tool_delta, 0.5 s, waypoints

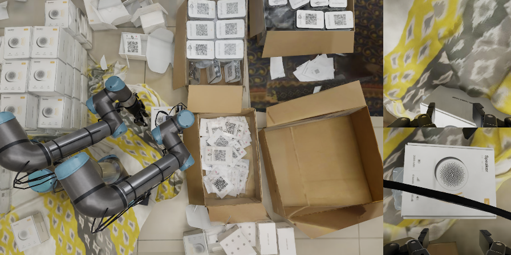R -73 1424 183, -16 98 12, -1 -12 99, 73. L -244 1426 180, 33 84 -43, -2 46 89, 56. Camera 1529, 0 100 10, 100 0 0

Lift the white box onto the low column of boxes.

R502494534500500500501 L500511526499515500475
